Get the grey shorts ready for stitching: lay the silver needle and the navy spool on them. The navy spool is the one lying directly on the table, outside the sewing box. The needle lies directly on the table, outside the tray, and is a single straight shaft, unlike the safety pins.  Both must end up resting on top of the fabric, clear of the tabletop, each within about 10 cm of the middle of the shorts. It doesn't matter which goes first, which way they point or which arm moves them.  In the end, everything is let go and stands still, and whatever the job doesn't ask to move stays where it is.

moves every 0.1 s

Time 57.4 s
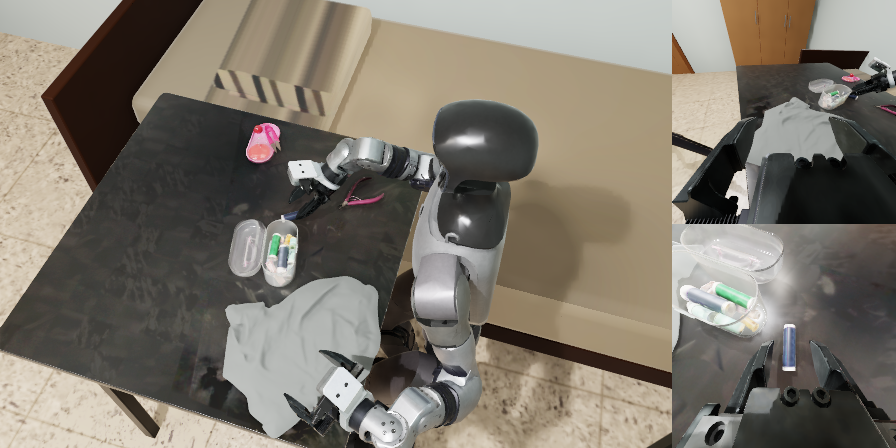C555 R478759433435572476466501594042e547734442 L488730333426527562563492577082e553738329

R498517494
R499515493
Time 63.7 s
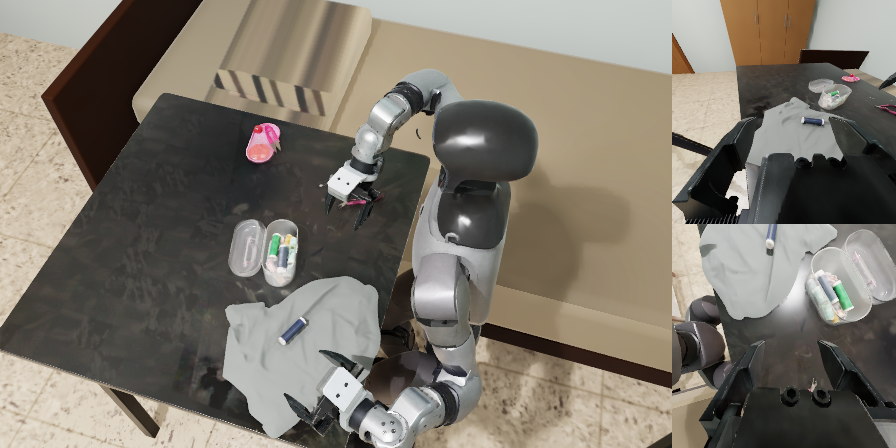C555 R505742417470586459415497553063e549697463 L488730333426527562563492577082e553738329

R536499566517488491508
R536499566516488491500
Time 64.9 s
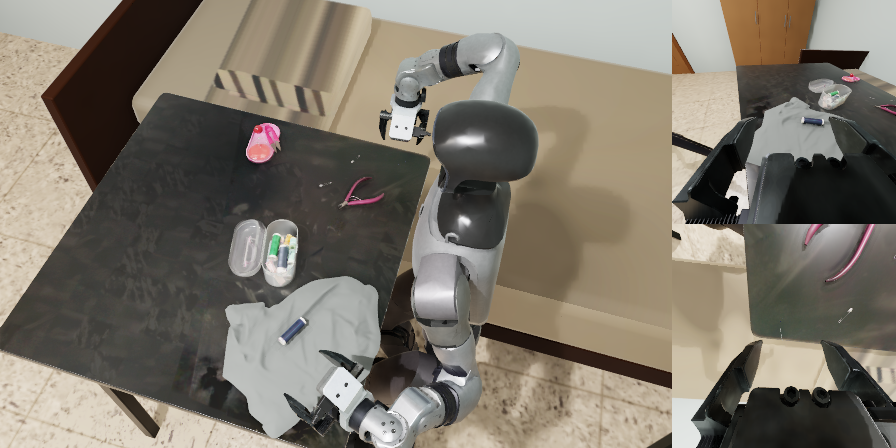C555 R537748474498600499402499520069e571675458 L488730333426527562563492577082e553738329

R511503506501503497500
R510502505501503497500
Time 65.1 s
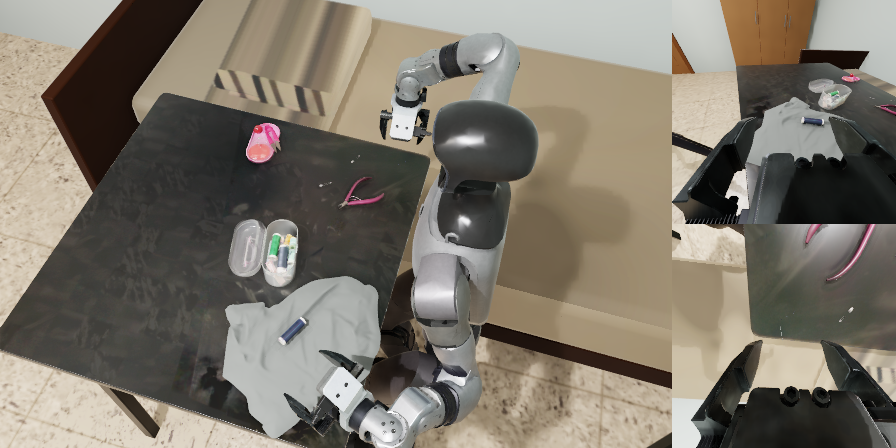C555 R537748474498600498402499520069e571675458 L488730333426527562563492577082e553738329

R510502505501503497500
R510502505501503497500
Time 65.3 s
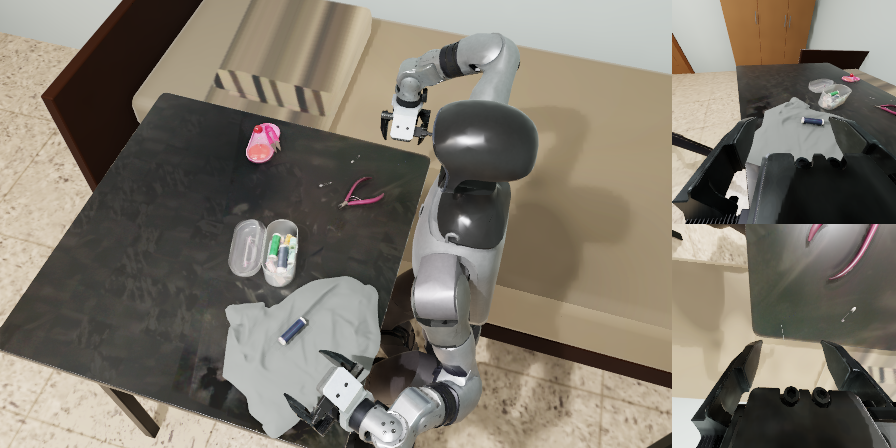C555 R538748474499600499402500521069e571675458 L488730333426527562563492577082e553738329

R507501505501502498500
R504500503
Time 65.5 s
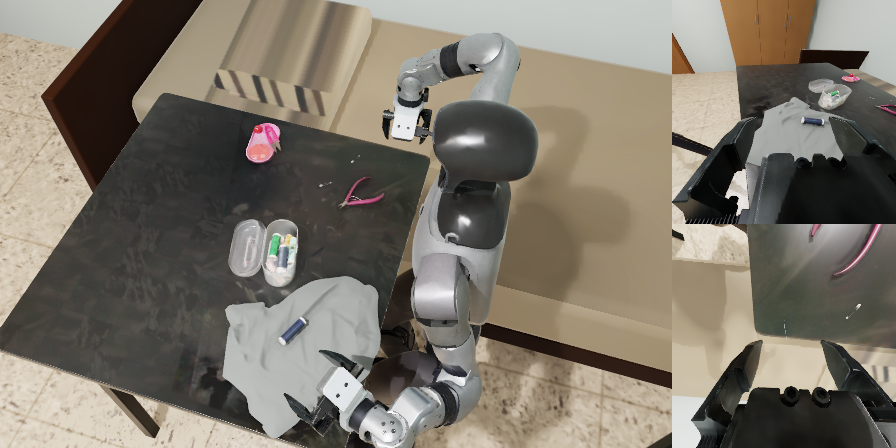C555 R539748475500600499402500522069e571675458 L488730333426527562563492577082e553738329

R503500502
R502500501
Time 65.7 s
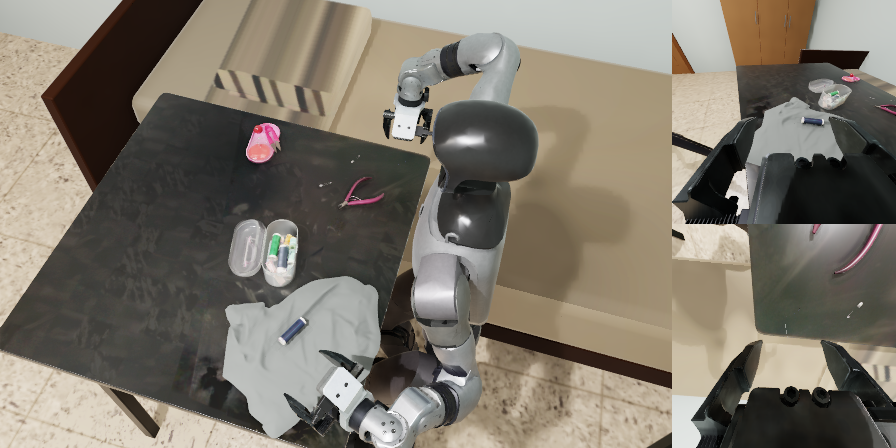C555 R540748475501600499402501522069e571675458 L488730333426527562563492577082e553738329

hold
hold
hold
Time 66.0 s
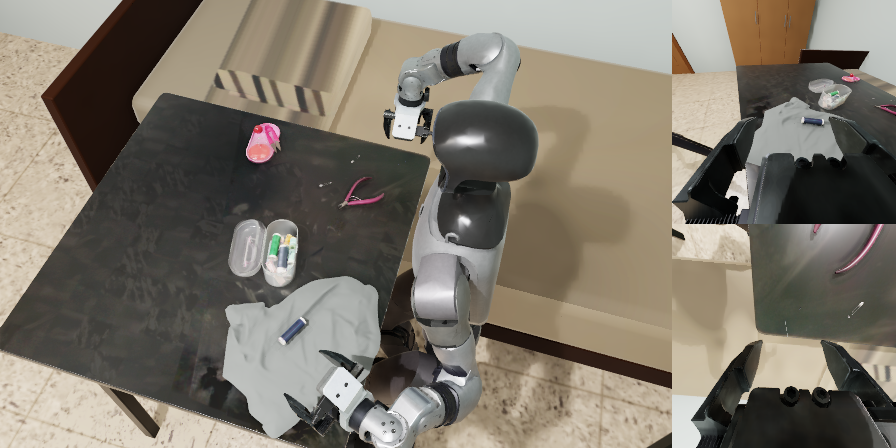C555 R540748475501600499402501522069e571675458 L488730333426527562563492578082e553738329

R503513502500499500460
R505527504500497500460
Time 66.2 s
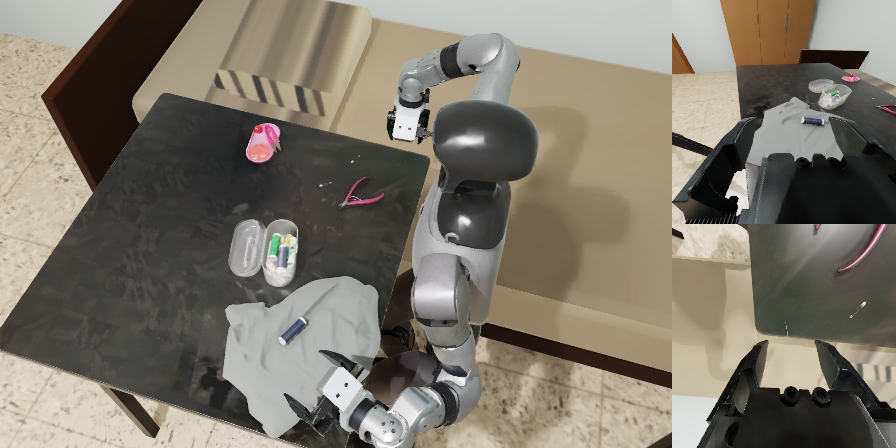C555 R540751476501600499402501521045e571676458 L488730333426527562563492577082e553738329

R506537505500497499469
R506539506501498500488
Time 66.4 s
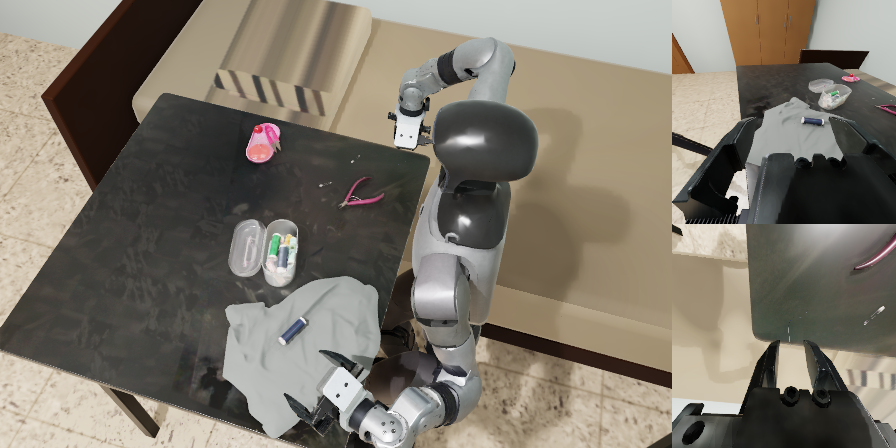C555 R541758476501600498402501519026e570680460 L488730333426527562563492577082e553738329

R504528506
R503517505
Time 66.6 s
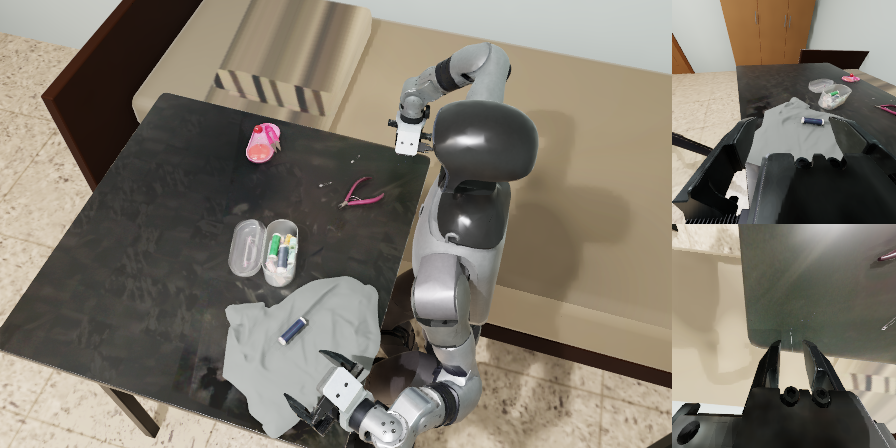C555 R542763477501600499402501519024e569683462 L488730333426527562563492577082e553738329

R501510502
R501510500
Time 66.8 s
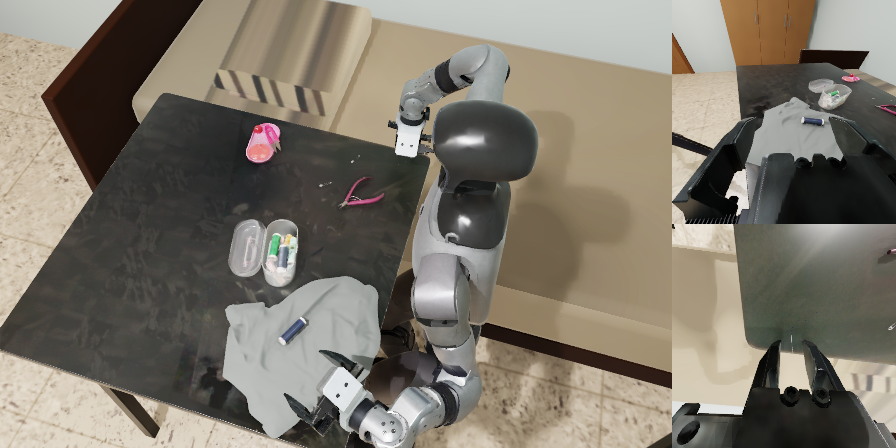C555 R542764477500600500402500519024e569684462 L488730333426527562563492577082e553738329

R500508499500500499492
R500506499499500499492
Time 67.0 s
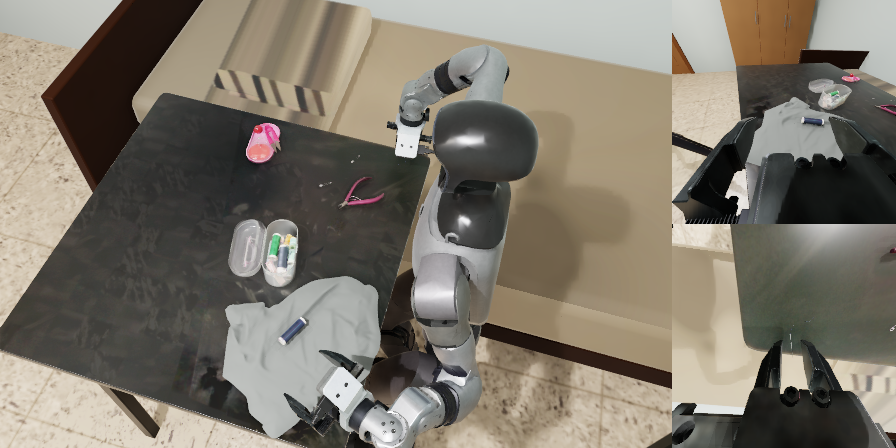C555 R542765478500600500402500519019e569685462 L488730333426527562563492577082e553738329

R501506498
R502506497
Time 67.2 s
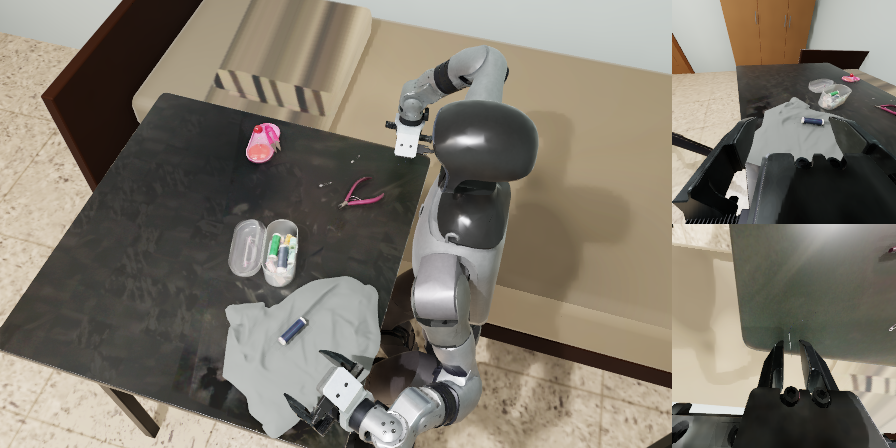C555 R542765478500600500402500518017e569685462 L488730333426527562563492578082e553738329

R502506497
R502506497
R502506497
R502506497
R502506497
R502506497
R502506497
R502506497
R502506497
R502506497
R502506497
R502507497
R502508497
R502508497500500499494
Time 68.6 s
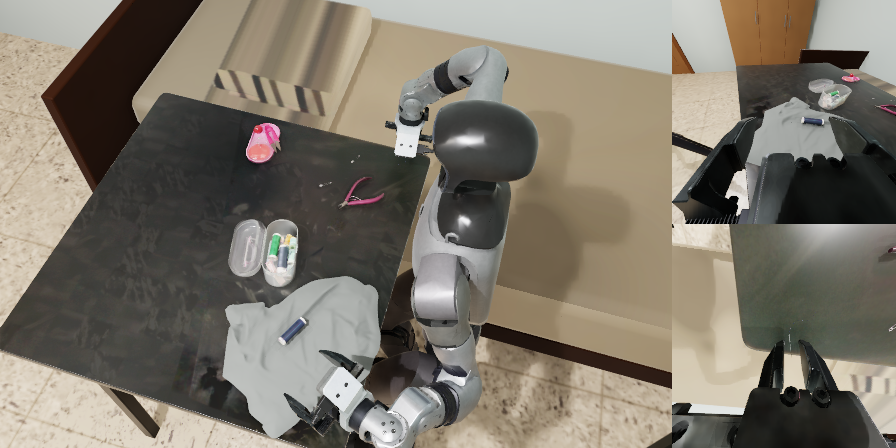C555 R542765478500600499402500518016e569685462 L488730333426527562563492578082e553738329

R502508497500500499494
R503508497499500499492
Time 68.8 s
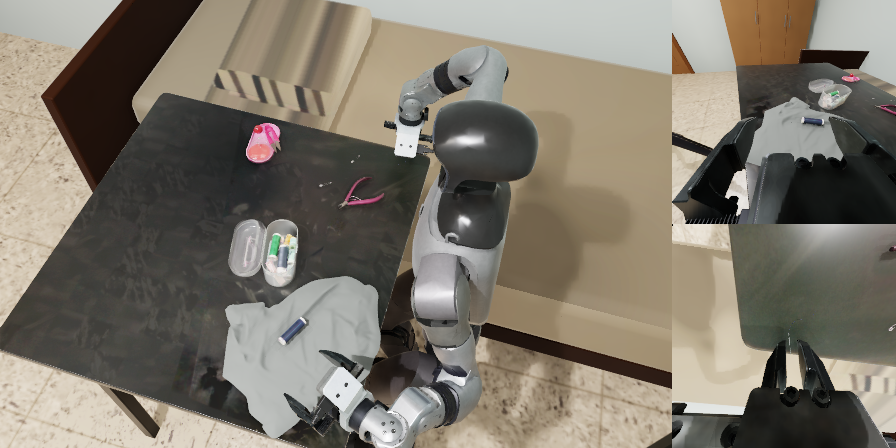C555 R542765478500600500402500518010e569685462 L488730333426527562563492578082e553738329

R503506496499501499493
R502506496499501500495
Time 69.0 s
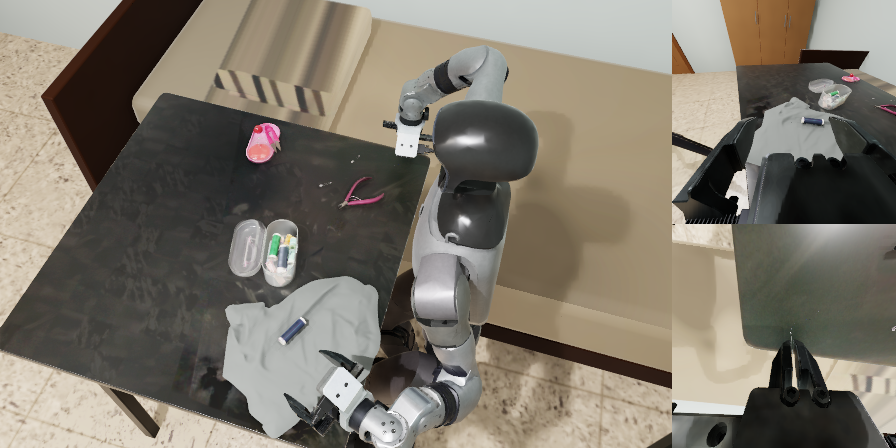C555 R542765478501600500402501518002e569685462 L488730333426527562563492577082e553738329

R501506495
R500506495
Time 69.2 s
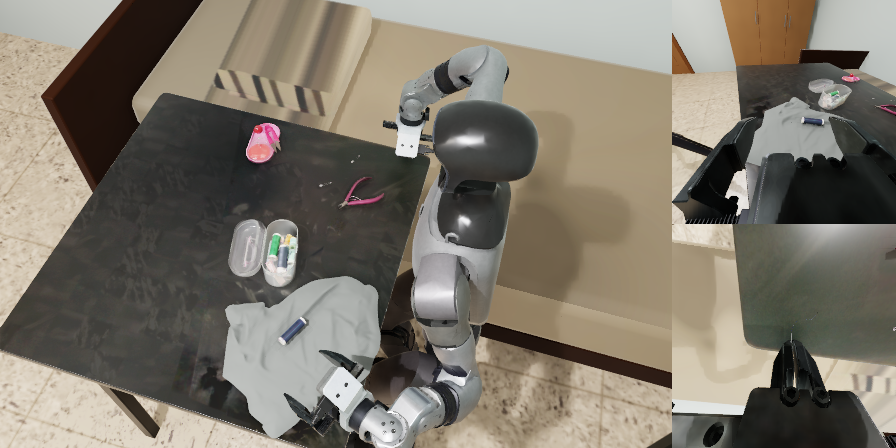C555 R542765478501600501402501518001e569685462 L488730333426527562563492577082e553738329

R500506496
R499506495
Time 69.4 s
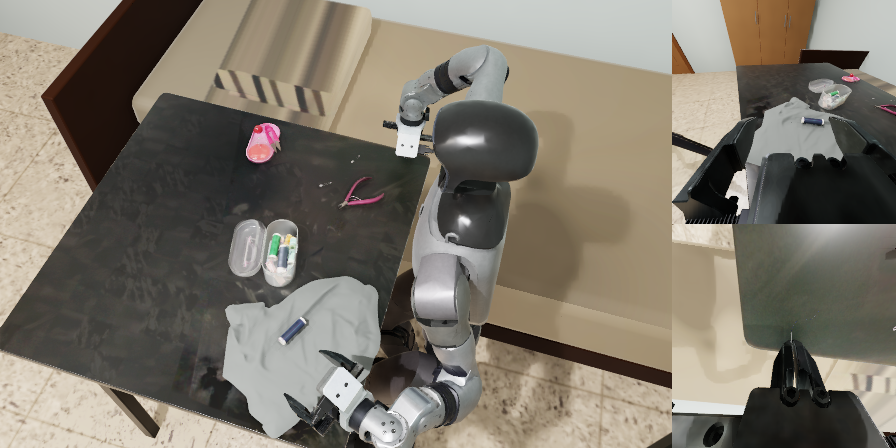C555 R542765478501600501402501518001e569685462 L488730333426527562563492577082e553738329

R500500495
R500495496
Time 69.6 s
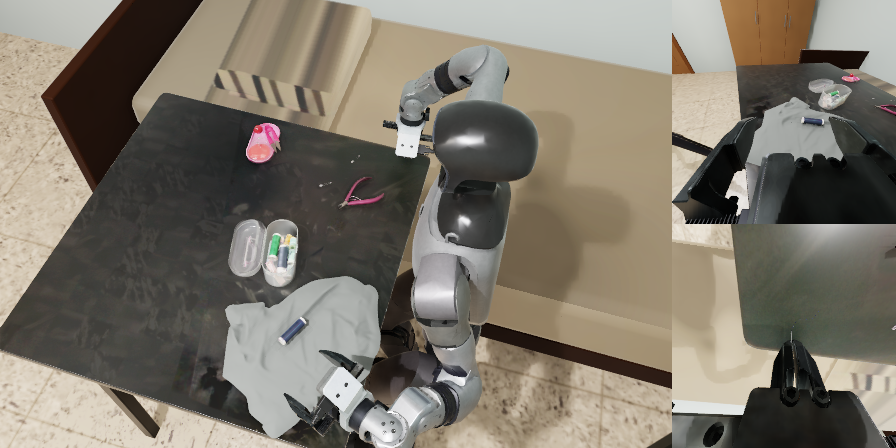C555 R542764478501600501402500518001e569684462 L488730333426527562563492577082e553738329

R500488494
R498482495
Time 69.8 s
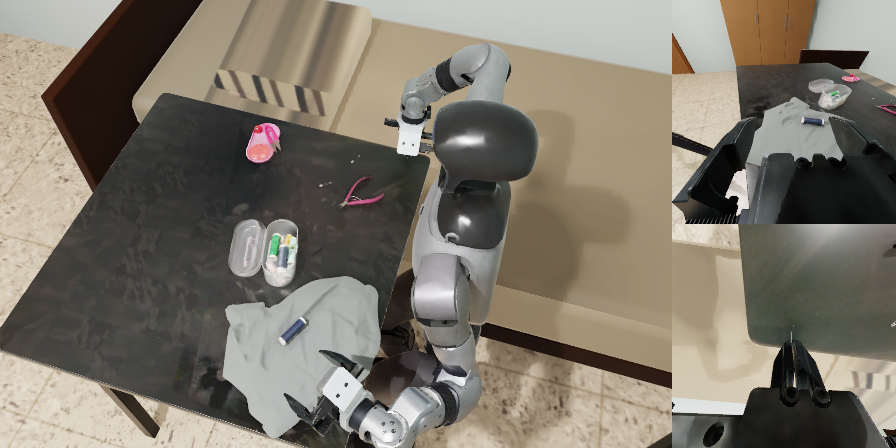C555 R543762478501600501402501518001e569683461 L488730333426527562563492578082e553738329

R492476487
R488472480
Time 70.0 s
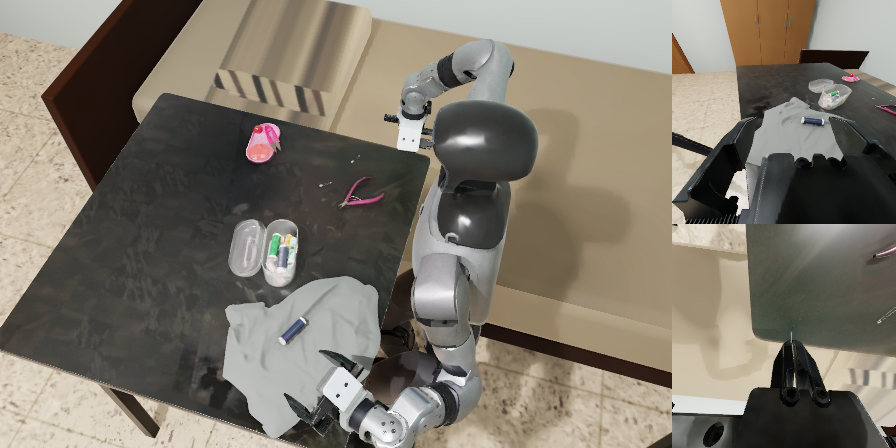C555 R542758477501600502402501518001e570679460 L488730333426527562563492578082e553738329

R487479475
R487489473
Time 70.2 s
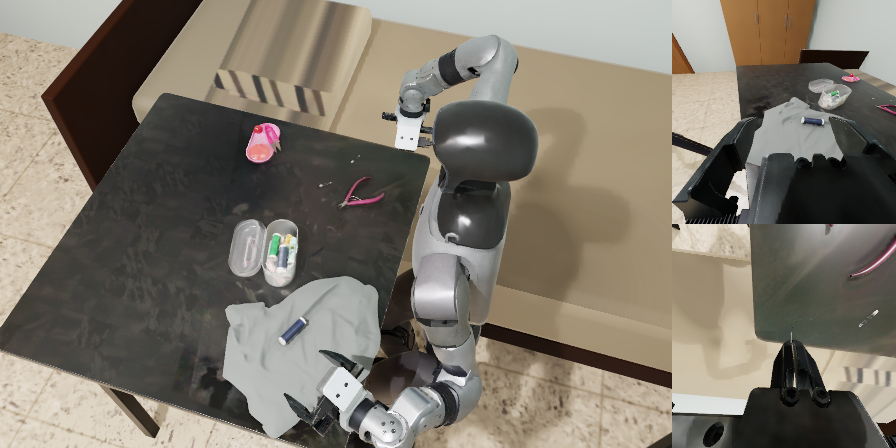C555 R541754473501600501402501518001e571676459 L488730333426527562563492578082e553738329

R490496481
R494498490
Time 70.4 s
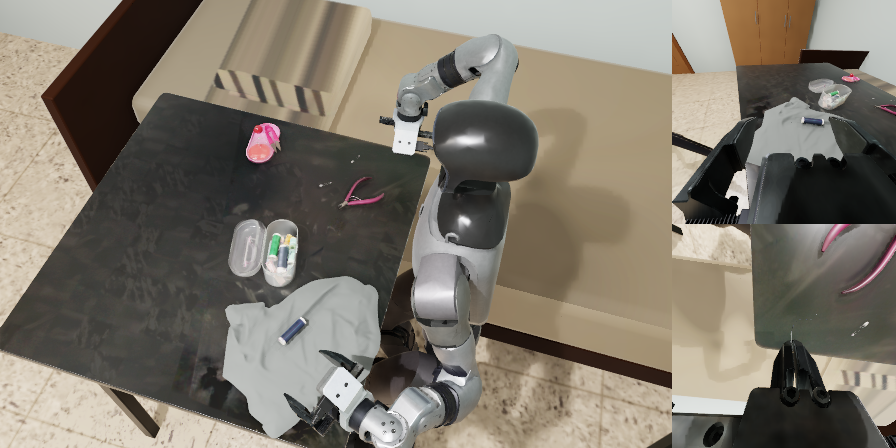C555 R539754470501600500402501518001e571676458 L488730333426527562563492578082e553738329

R496498496
R497499497
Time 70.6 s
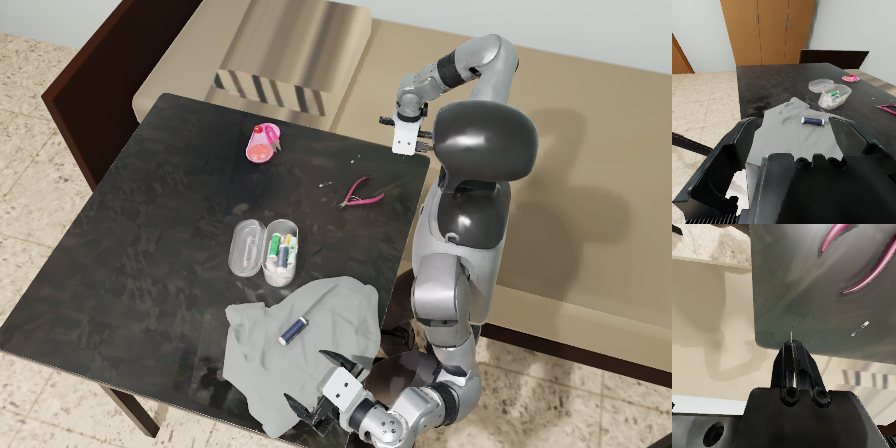C555 R539754470501600501402501518001e571676458 L488730333426527562563492578082e553738329

R497499498
R497499498
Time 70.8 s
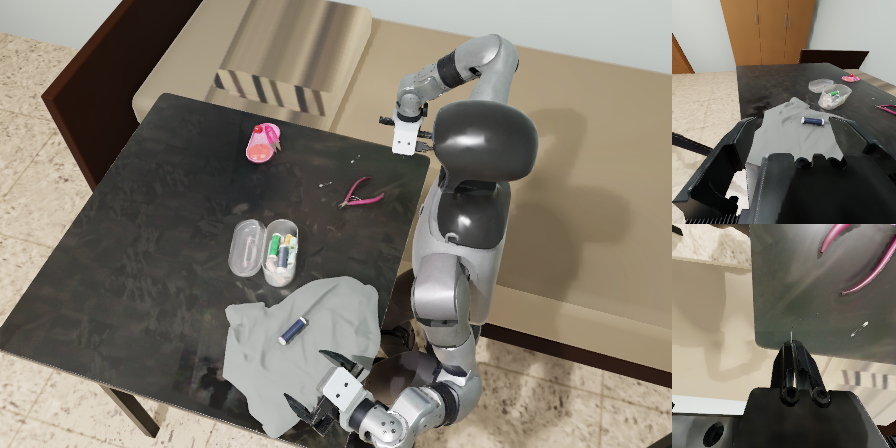C555 R539753470501600501402501518001e571676458 L488730333426527562563492578082e553738329

R497499498
R498499499
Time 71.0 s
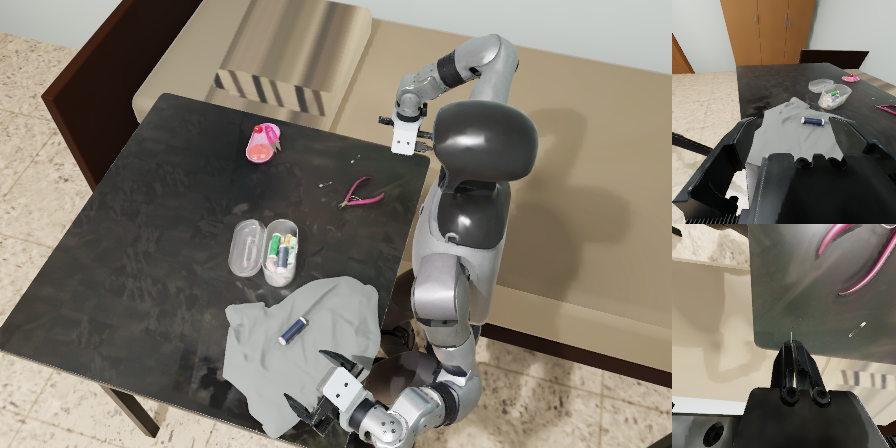C555 R539753470500600500402500519001e571676458 L488730333426527562563492577082e553738329

hold
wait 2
R492499490498500500500
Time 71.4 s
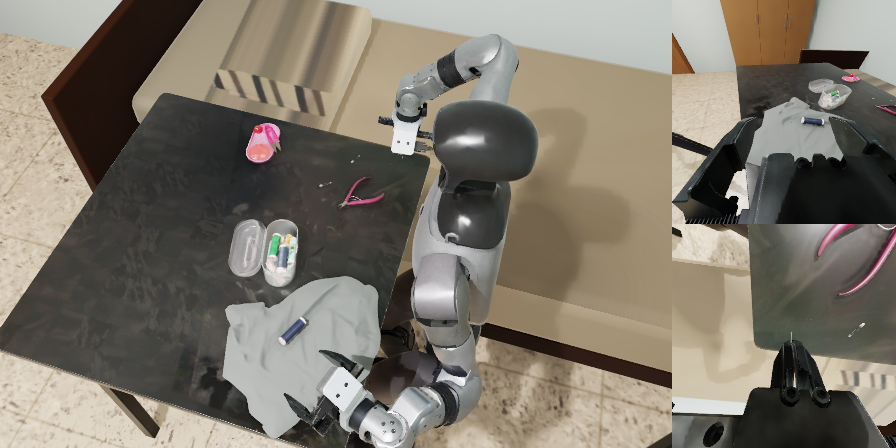C555 R538753469500600500402500519001e571676459 L488730333426527562563492578082e553738329

R485499481496500500500
R475499469494500501500
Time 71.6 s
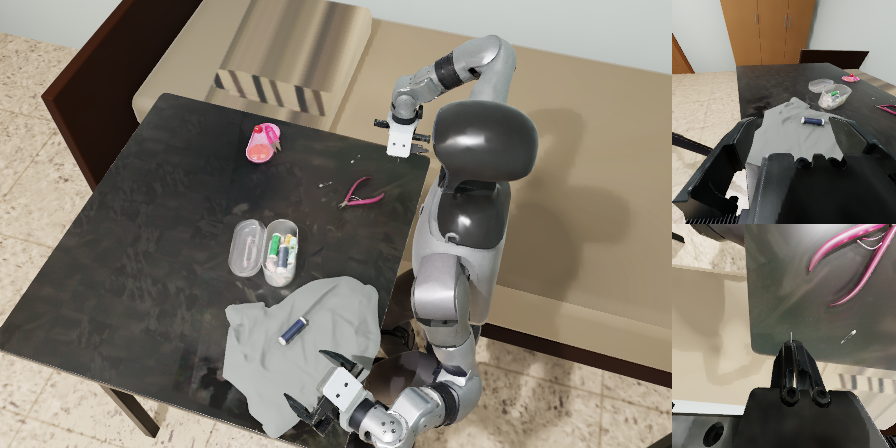C555 R535753465500600497402501518001e570678459 L488730333426527562563492578082e553738329

R471498462493500501500
R469497459493500501500
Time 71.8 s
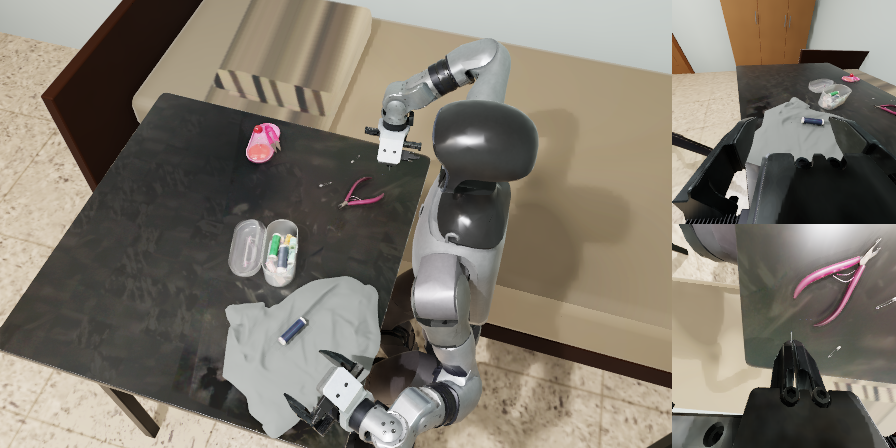C555 R529753458499600492402500518001e568681461 L488730333426527562563492578082e553738329

R469497459493501501500
R469497459493501501500
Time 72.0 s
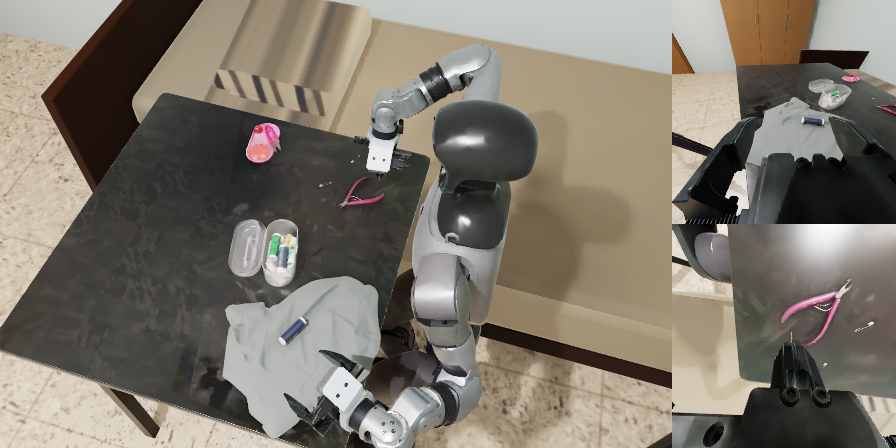C555 R524752450498599487402500518001e565686463 L488730333426527562563492578082e553738329

R470497459493501501500
R472496459493501501500
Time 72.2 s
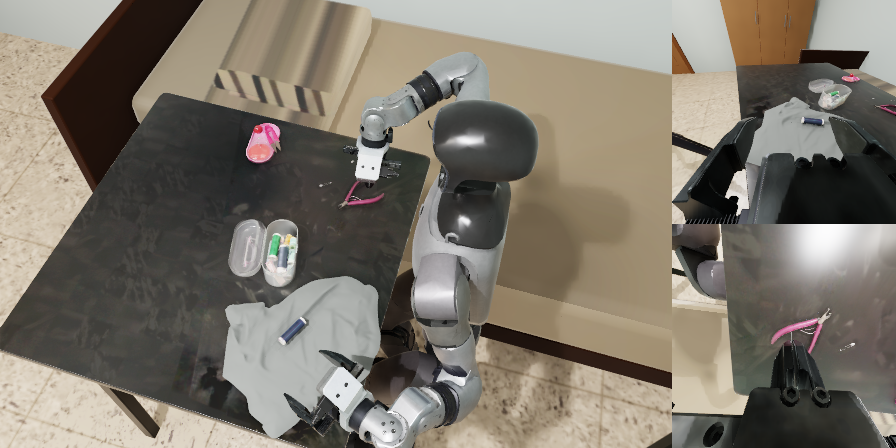C555 R518752443497598482402500518001e559691464 L488730333426527562563492578082e553738329

R473496458494501501500
R475497457494501501500e462531495
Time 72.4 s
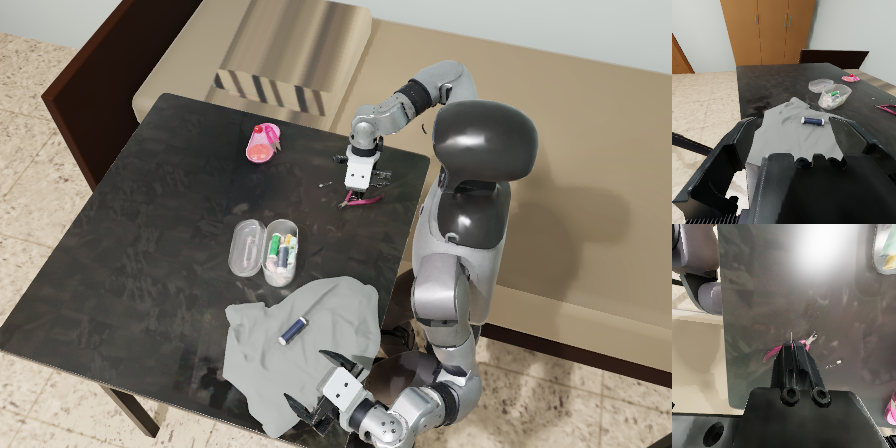C555 R514751436496598478402500518001e554695465 L488730333426527562563492578082e553738329

R478498456494501501500e461530491
R477497457494502503500
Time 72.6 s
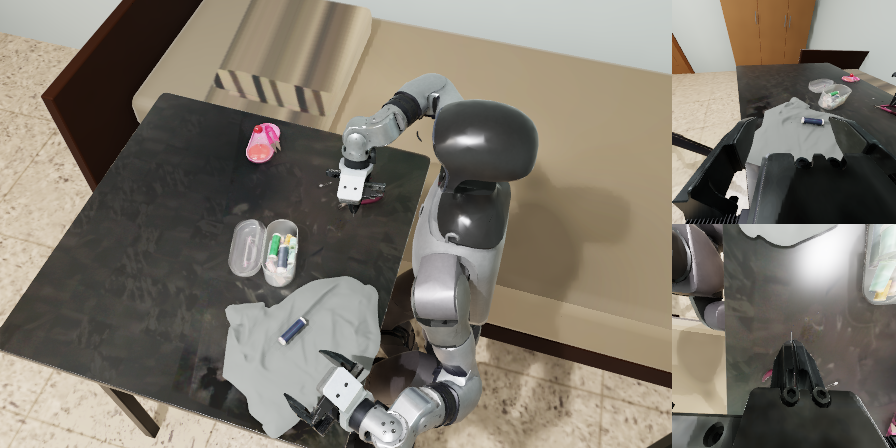C555 R511752427498596472402503518001e547701463 L488730333426527562563492578082e553738329

R476495457495502504500
R479496454494501503500
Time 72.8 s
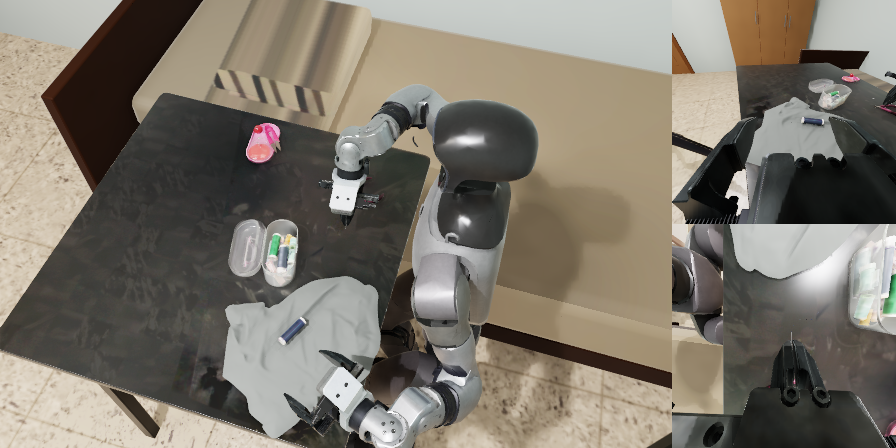C555 R506751417496594467402502518001e538706459 L488730333426527562563492578082e553738329

R482498453494501502500
R485499453494501502500
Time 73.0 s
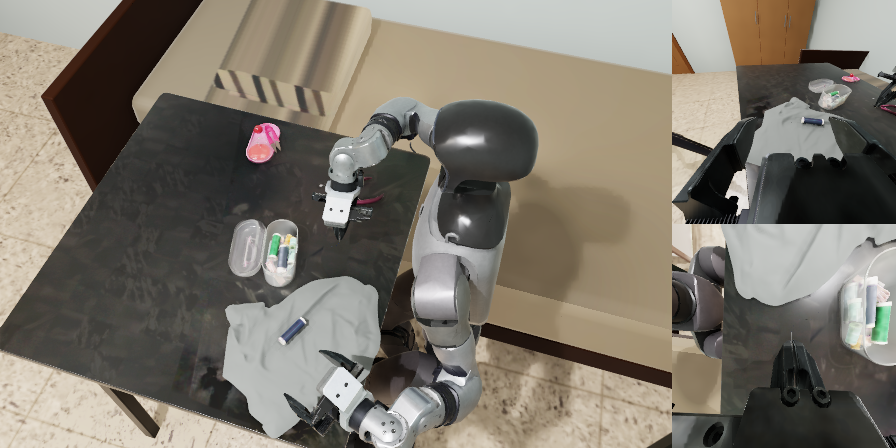C555 R503751408495593463402502518001e532710454 L488730333426527562563492578082e553738329

R486498452494501503500
R486498452494501503500
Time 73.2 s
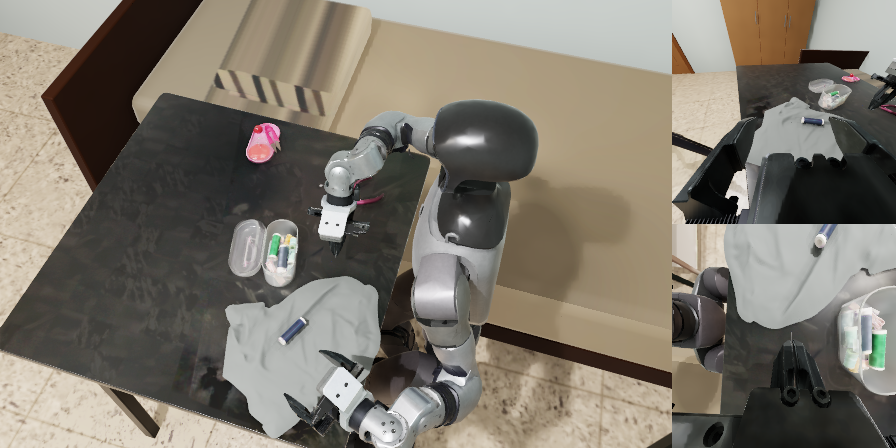C555 R502751401495591460402502518001e528713449 L488730333426527562563492578082e553738329

R485497451493501503500
R484497452493502504500
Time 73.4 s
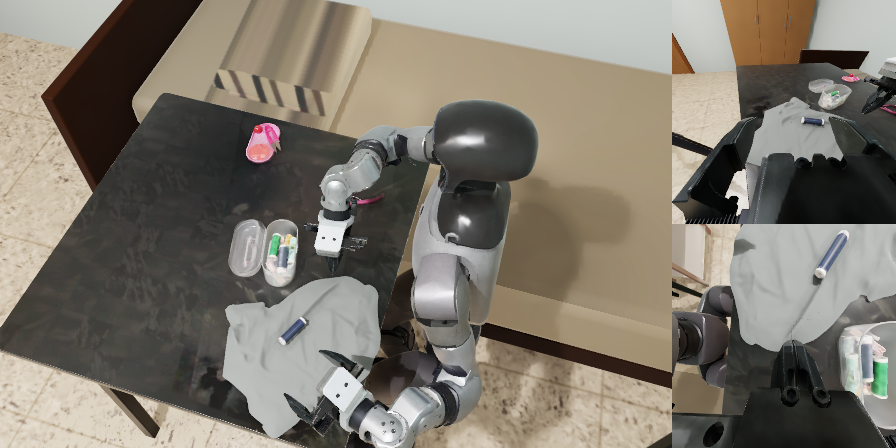C555 R500751389496589454402504518001e523716441 L488730333426527562563492578082e553738329

R482497452493502505500
R482501452495502505500
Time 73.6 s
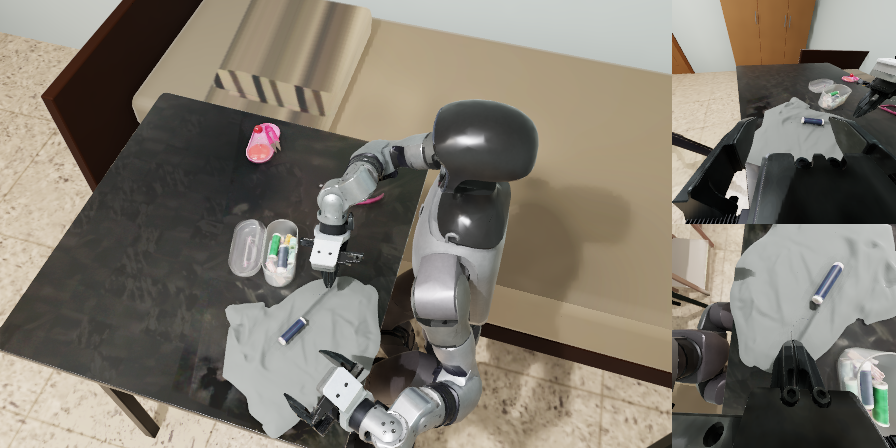C555 R498751380494587450402504519001e521719434 L488730333426527562563492578082e553738329

R482504453496501504500
R485511464499500504500
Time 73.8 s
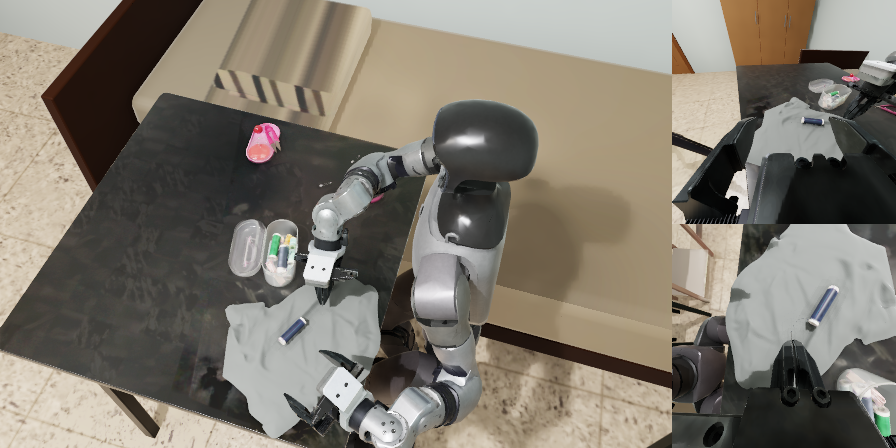C555 R495753372493585448402504520001e520720428 L488730333426527562563492578082e553738329

R489516475500500504500
R493515486500499504500
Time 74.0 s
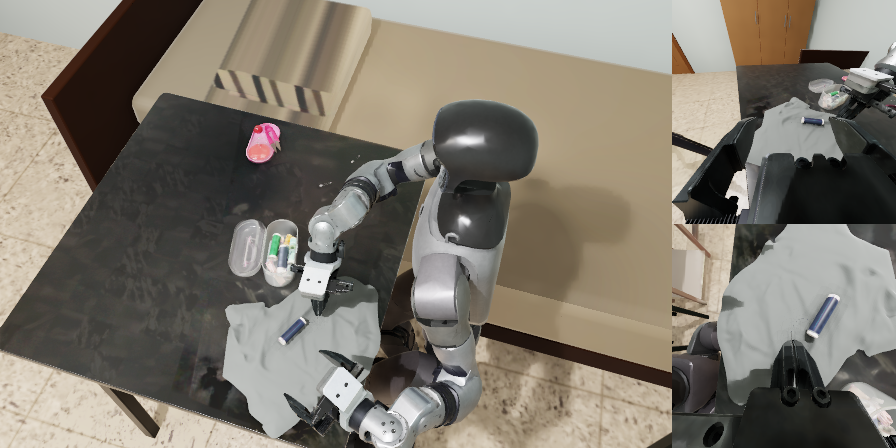C555 R493756370492586449402503521001e520721425 L488730333426527562563492578082e553738329

R497512492500499503500
R498505495500498503517
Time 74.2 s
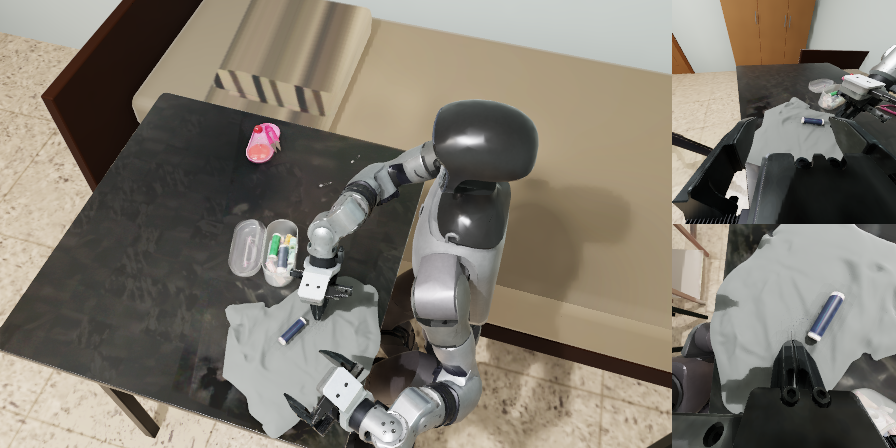C555 R493759369492586449402503521004e521722424 L488730333426527562563492578082e553738329

R499500495500498503517
R500497494499497503510
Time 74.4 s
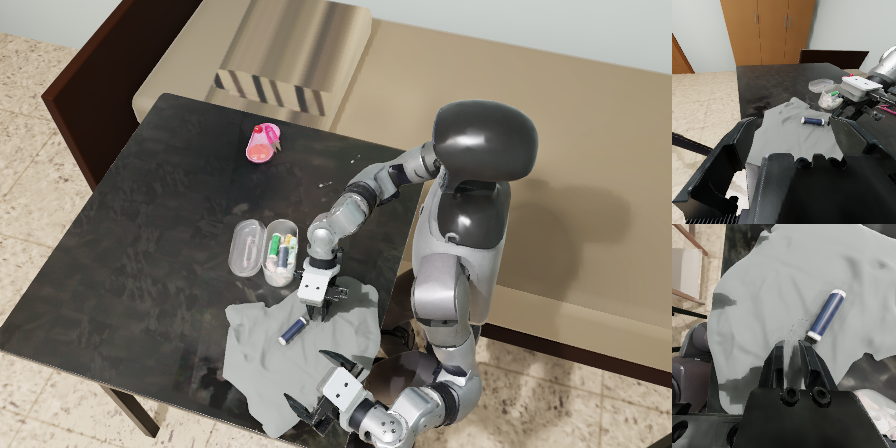C555 R493759369492586449402503521016e521722424 L488730333426527562563492578082e553738329

R500496494499498503500
R500496494499498503500
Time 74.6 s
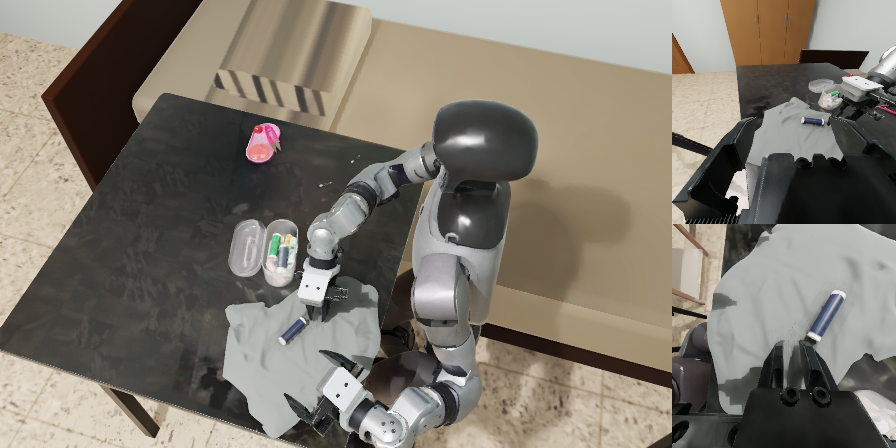C555 R493759369491586449402503521017e521722424 L488730333426527562563492578082e553738329

R500496495500498503500
R500497496
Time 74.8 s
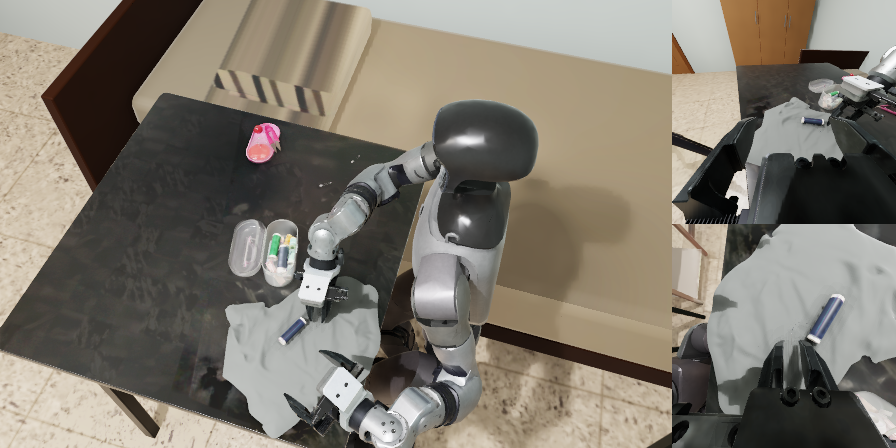C555 R493759368491585449402502520017e521722424 L488730333426527562563492578082e553738329

R500498498
R500498498
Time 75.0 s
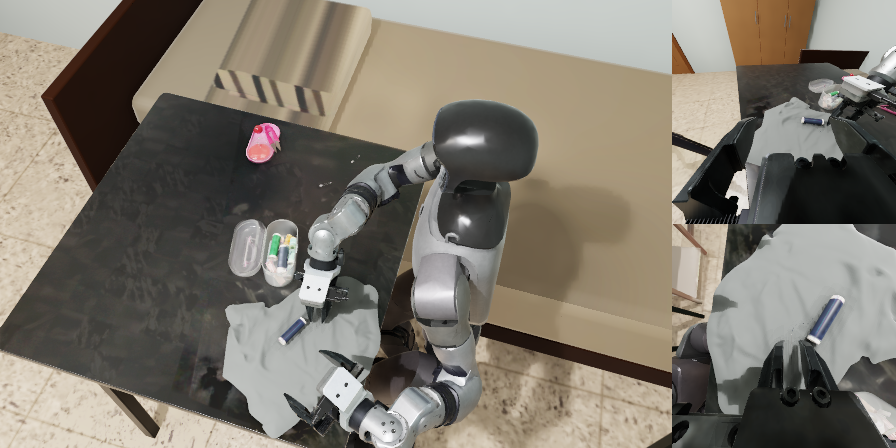C555 R493759368490585449402501520017e521722424 L488730333426527562563492578082e553738329

R500498499
hold
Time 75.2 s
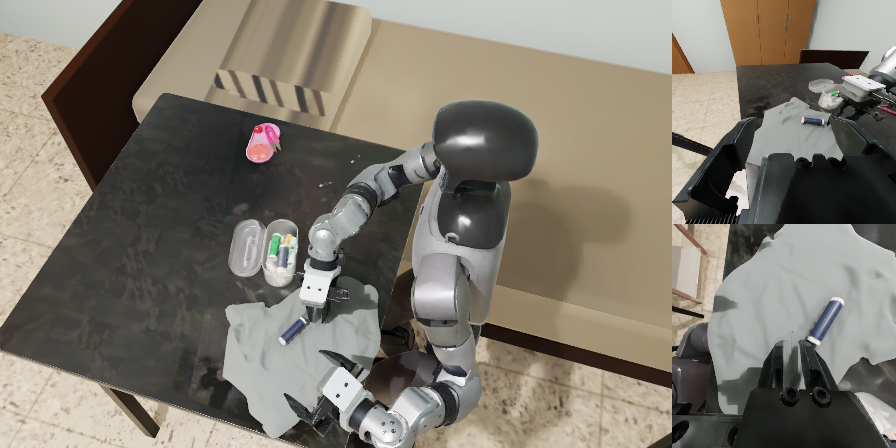C555 R493758368490585449402501519017e521722423 L488730333426527562563492578082e553738329

hold
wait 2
R500487502
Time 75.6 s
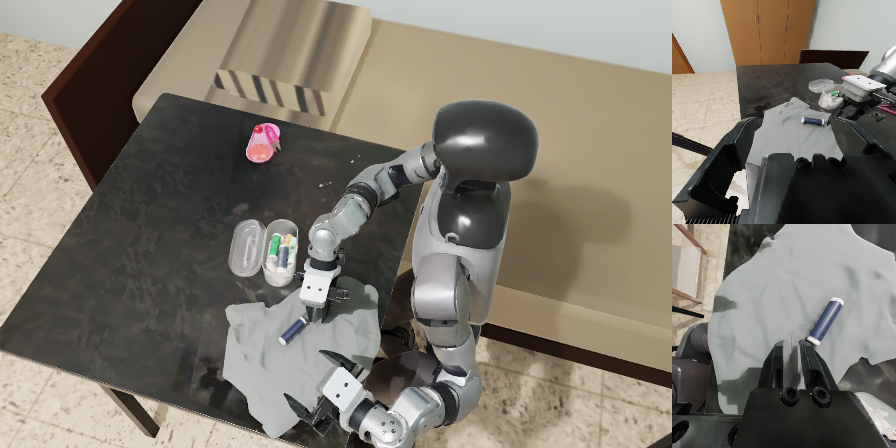C555 R493758368490585449402500519017e520722423 L488730333426527562563492578082e553738329

R501473504
R505462516499501499528
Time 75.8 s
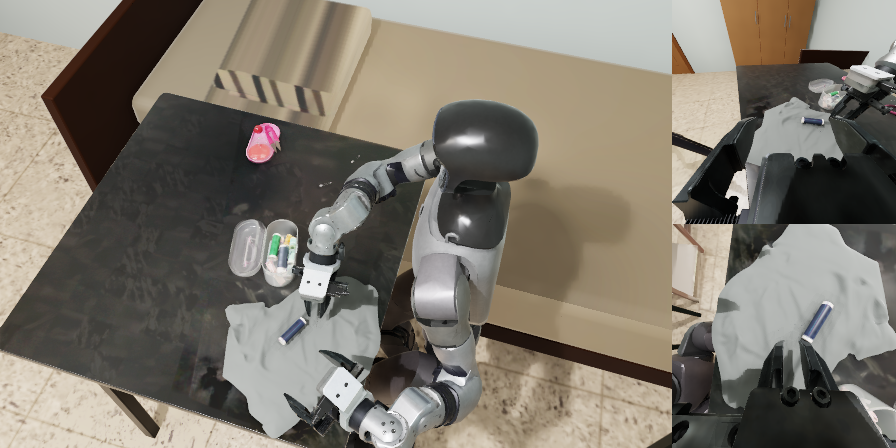C555 R492752369489586450402498519023e519719424 L488730333426527562563492578082e553738329

R511460527499501498528
R513467530498500498530
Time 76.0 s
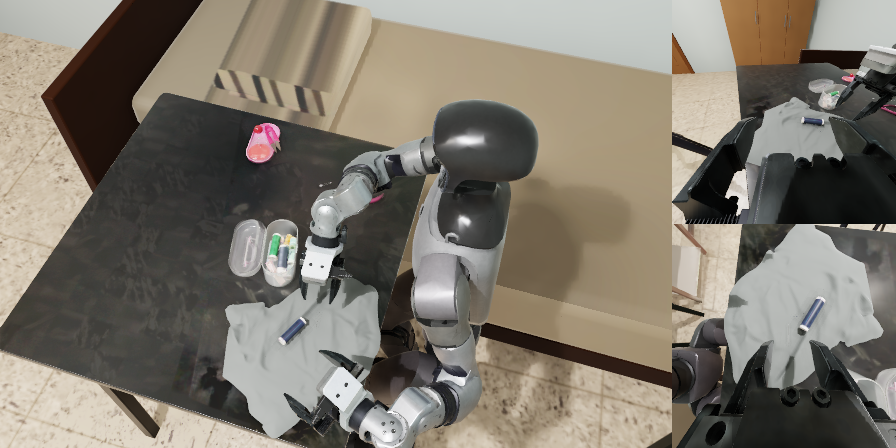C555 R493747373488586450402498520042e518717427 L488730333426527562563492578082e553738329

R513474525498499498517
R509486513498499498508
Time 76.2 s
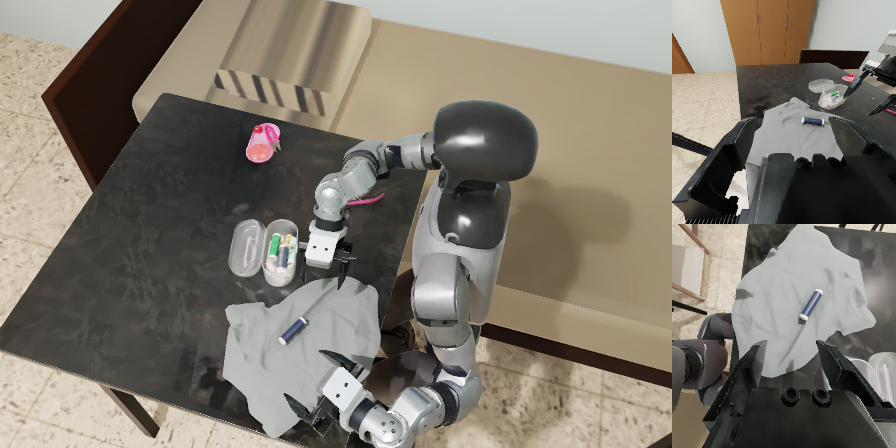C555 R495742378489585449402499520058e518714432 L488730333426527562563492578082e553738329

R506493503
R504498498
